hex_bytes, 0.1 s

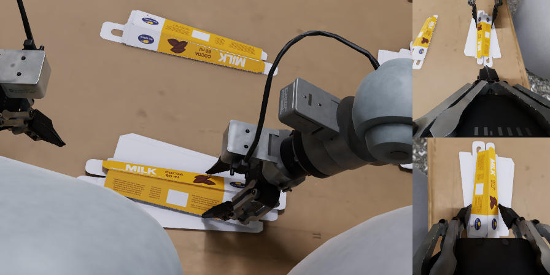R 160 826 405, -50 87 6, 10 -1 99, 59. L -33 765 425, 64 77 -6, -10 0 -100, 0. Camera 844, 16 85 50, 98 -18 0

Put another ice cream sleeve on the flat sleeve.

80F8027FE800800800329800800800800800800FFF
